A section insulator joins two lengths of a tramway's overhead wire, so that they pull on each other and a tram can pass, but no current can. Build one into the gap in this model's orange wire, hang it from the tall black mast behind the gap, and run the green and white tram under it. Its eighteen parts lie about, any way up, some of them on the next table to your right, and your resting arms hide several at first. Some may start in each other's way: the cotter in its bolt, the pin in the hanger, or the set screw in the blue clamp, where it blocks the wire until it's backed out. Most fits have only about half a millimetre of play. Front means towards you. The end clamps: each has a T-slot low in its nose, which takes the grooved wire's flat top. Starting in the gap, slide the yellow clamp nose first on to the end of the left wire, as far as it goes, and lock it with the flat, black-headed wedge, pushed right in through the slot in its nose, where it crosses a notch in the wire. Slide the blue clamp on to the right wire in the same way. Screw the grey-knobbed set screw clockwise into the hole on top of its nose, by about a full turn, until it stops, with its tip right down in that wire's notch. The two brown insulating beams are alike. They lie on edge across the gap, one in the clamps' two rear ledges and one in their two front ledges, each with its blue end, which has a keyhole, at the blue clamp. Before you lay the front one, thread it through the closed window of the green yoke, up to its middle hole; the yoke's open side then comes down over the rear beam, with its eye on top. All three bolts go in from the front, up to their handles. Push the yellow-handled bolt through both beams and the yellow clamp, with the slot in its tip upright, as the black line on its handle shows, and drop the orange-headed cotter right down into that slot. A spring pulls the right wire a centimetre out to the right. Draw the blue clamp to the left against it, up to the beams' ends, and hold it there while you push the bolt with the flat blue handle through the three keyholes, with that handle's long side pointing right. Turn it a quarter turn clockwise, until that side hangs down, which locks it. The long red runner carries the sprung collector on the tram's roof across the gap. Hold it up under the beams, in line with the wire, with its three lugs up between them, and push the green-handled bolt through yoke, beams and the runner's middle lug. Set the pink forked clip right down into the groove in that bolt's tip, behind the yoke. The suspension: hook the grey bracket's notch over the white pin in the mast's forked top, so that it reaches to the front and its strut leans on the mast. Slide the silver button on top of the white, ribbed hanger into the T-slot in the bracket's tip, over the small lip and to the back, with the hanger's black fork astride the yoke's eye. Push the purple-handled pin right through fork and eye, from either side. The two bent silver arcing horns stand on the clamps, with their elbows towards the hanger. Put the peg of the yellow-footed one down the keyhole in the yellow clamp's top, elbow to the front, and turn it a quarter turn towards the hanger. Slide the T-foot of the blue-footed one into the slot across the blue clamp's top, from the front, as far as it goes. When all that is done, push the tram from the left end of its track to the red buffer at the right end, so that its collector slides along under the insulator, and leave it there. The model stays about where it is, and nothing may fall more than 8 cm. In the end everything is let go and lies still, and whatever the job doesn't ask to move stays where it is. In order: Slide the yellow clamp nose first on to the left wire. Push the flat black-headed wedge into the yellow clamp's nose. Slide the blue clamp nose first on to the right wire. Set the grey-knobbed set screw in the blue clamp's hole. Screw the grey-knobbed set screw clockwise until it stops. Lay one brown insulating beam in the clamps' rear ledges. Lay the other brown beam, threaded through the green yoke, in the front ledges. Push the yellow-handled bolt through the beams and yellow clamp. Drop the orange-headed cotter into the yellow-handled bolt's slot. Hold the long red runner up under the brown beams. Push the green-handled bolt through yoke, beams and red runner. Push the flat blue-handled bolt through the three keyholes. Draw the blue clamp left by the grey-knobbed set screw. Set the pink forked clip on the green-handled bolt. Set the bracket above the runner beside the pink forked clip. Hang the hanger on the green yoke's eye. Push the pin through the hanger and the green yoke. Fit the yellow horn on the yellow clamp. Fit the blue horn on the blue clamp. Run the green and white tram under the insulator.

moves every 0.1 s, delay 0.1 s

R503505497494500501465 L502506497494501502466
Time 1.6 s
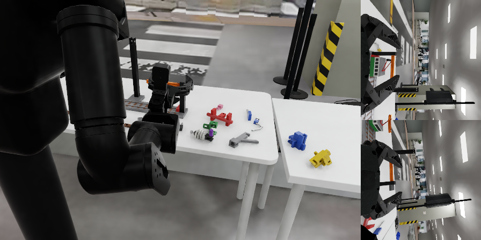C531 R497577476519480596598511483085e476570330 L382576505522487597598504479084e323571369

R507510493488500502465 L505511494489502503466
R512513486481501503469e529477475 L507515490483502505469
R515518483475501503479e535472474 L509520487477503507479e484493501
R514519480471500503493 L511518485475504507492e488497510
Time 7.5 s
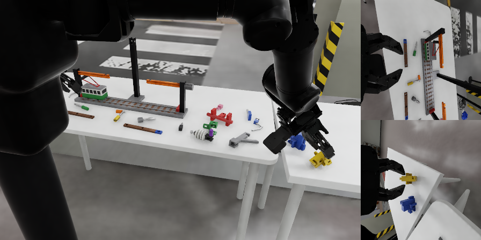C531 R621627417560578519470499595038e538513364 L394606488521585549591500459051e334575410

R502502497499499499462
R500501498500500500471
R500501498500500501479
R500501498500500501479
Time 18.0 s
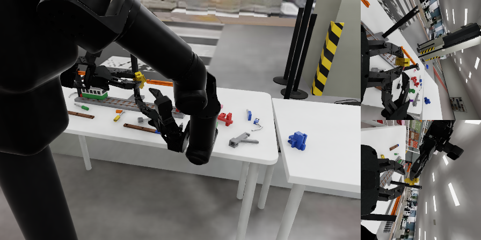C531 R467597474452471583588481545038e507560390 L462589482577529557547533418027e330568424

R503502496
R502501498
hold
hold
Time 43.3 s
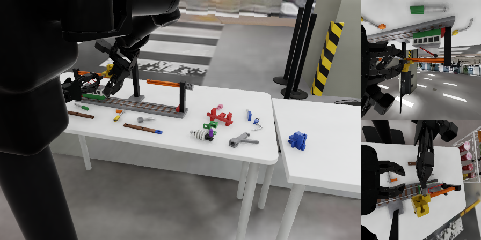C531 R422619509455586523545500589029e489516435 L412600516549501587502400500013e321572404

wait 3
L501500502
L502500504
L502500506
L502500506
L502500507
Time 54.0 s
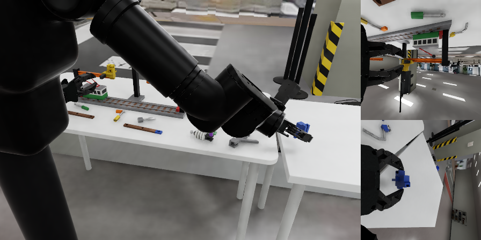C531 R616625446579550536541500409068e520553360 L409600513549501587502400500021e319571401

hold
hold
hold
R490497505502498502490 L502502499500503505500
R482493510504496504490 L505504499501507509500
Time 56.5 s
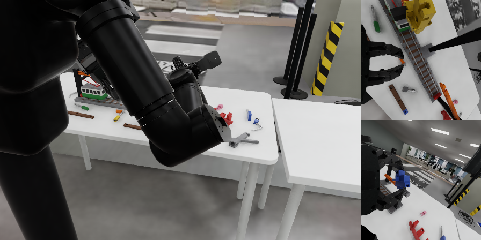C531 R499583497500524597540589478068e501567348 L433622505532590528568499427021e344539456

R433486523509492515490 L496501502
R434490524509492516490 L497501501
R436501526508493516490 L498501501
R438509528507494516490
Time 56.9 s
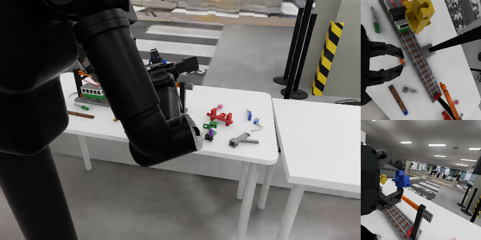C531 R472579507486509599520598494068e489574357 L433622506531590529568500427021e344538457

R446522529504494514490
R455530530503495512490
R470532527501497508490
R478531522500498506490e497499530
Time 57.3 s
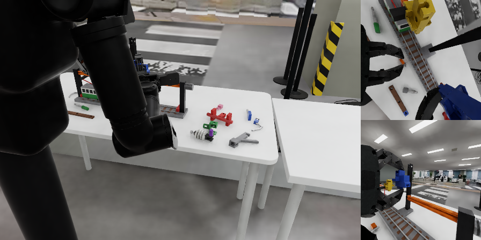C531 R454590518478501598504600500068e480577369 L433623506531591529568500427021e344538457

R489522517500499503490e505496524
R492518512500499500490
R496507507
R497502503
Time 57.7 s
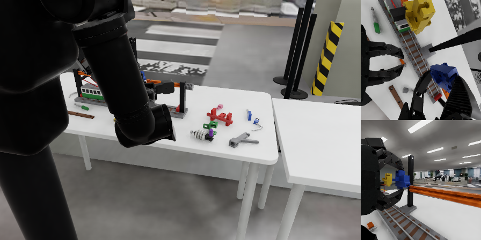C531 R451597523478501598500600500068e479577376 L433623506531591529568500427021e344538457

R498498501
R498498501
R499498501
hold
hold
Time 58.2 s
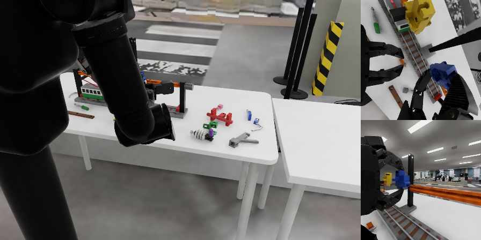C531 R451597523478500597500600500068e479577377 L433623506531591529568500427021e344538457

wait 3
R501500500
hold
R502500500e511497502
R502500500e513496502
hold
R499499499
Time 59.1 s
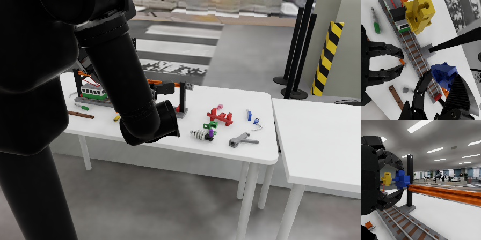C531 R452597523478500597501600500068e482576377 L433623506531591529568500427021e344538457

hold
hold
Re507498501
Re506498501
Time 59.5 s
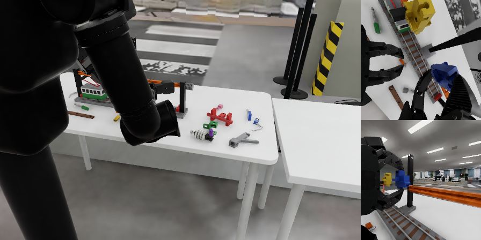C531 R452597523478500598500600500068e482576377 L433623506531591529568500427021e344538457

hold
hold
hold
hold
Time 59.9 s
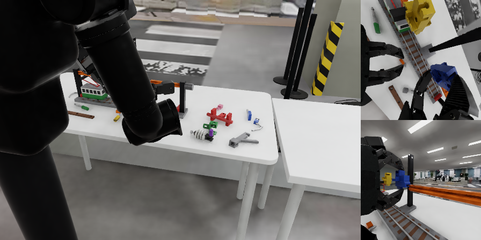C531 R452597523478500597501600500068e483576377 L433623506531591529568500427021e344538457

hold
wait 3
R502500500
R503500499
R504500499
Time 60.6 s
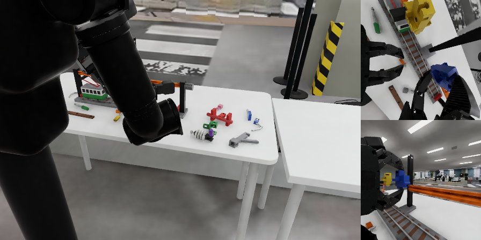C531 R452597523478500597501600500068e484575377 L433623506531591529568500427021e344538457

R504500499
R503501498
R503501498e509497500
R502501498e509497500
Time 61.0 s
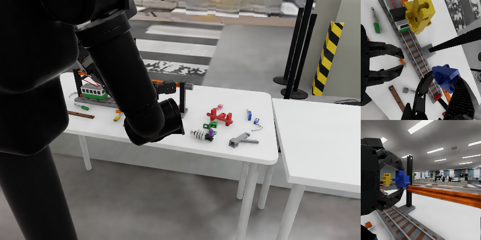C531 R454596523478500598500600500068e485575377 L433623506531591529568500427021e344538457

R501501499
R500500499
R501500500
R502500500
R503500500
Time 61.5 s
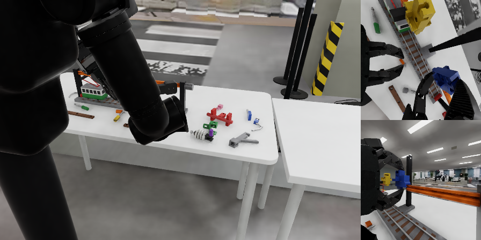C531 R454597523478500597500600500068e487574377 L433623506531591529568500427021e344538457

R503500499
R504500499
R504500499
R504500499
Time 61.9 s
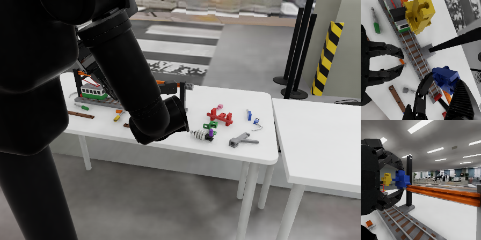C531 R454597522477500597500600500068e487574377 L432623506531591529568500427021e344538457

R504500499
R504500499
R504500500
R504500500
R504500500
R504500500
R504500500
R504500500
R504500500
R504500500
R504500500
R503500500
R502500501
R502500501
R501500501
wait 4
R500500500
R501500499
hold
R501500499500501500490
hold
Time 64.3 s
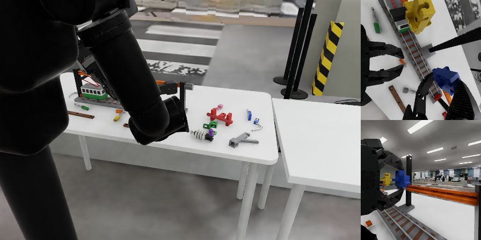C531 R455597522478500598501600500068e487574377 L432623506531591529568500427021e344538457

R500500498500501500490
hold
hold
R501500500500501500490
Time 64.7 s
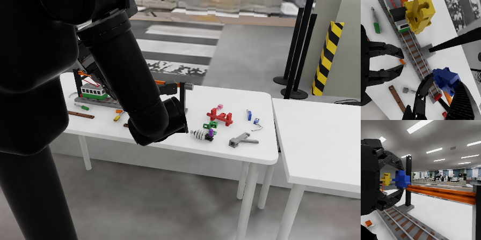C531 R455597522479500598501600500068e487575376 L432623506531591529568500427021e344538457

R501500501
R501500501
R501500502e505498503
R501500501e506498503
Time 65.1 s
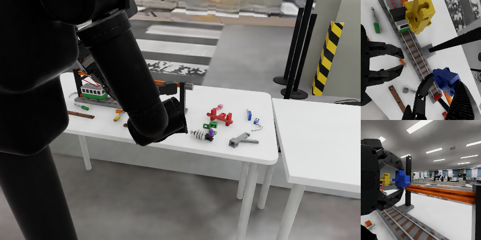C531 R455597522480500598500600500068e487575376 L432623506531591529568500427021e344538457

R501500500
hold
hold
hold
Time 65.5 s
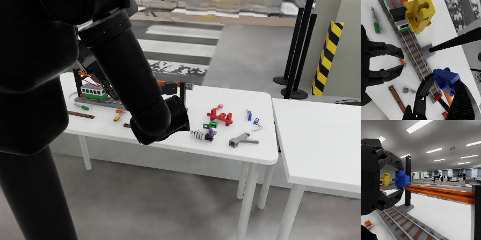C531 R456597522480500598501600500068e488574377 L432623506531591529568500427021e344538457

hold
R502501499
R503501499500502500490
R504501499
R504501498
R505501498
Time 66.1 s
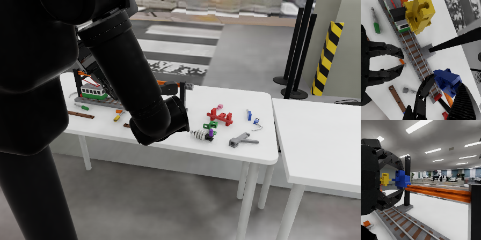C531 R457597522482500598501600500068e488574376 L432623506531591529568500427021e344538457

R506500498
R505500498
R505501498
R505500498
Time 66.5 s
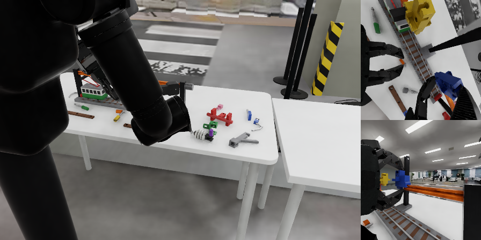C531 R459597521481500598501600500068e489574376 L432623506531591529568500427021e344538457

R506500498
R505501498
R505501498
R505501498
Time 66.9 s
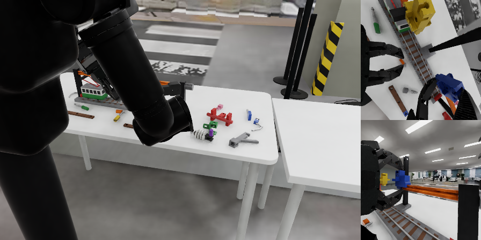C531 R460597521481500598501600500068e490574375 L432623506531591529568500427021e344538457

R505501498
R504500498
R502500499
hold
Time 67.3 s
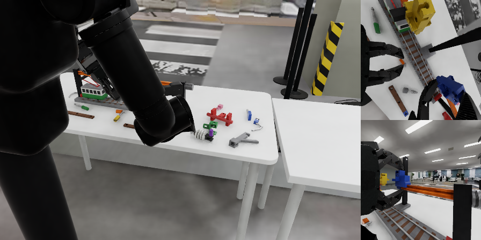C531 R462597521481500598501600500068e491573375 L432623506531591529568500427021e344538457

hold
R501501499499500500514
R501501499499500500510
R500500499500500500508
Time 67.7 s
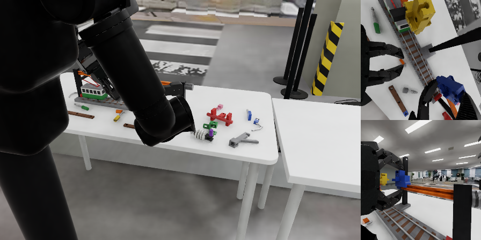C531 R462596521482500598501600500073e491573375 L432623506531591529568500427021e344538457

hold
R500502500
hold
hold
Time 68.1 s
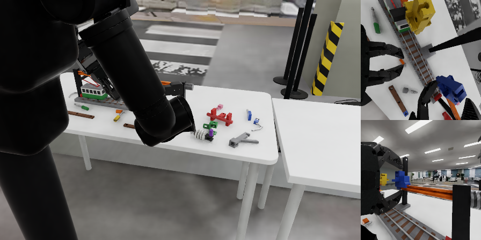C531 R462597520482500598501600500077e491573374 L432623506531591529568500427021e344538457

hold
R500500493
R502500487
R504501485
R504501487
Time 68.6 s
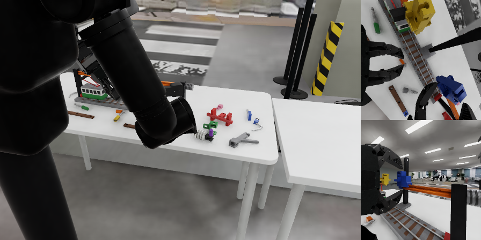C531 R462597517481500598501600500077e492573371 L432623506531591529568500427021e344538457

R502500490
R502500492
R502499494
R503499494
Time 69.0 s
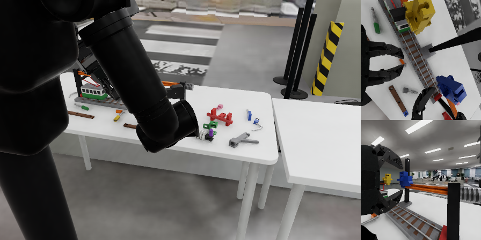C531 R463597513481500598501600500077e493573368 L432623506531591529568500427021e344538457

R503499493
R503500493
R502500495
R501499498
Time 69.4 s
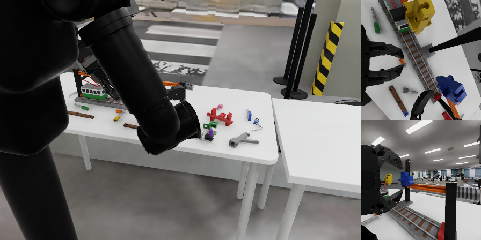C531 R463597511481500598501600500077e494573366 L432623506531591529568500427021e344538457

hold
hold
hold
hold
R500501495502498494460 L492495499502499499500
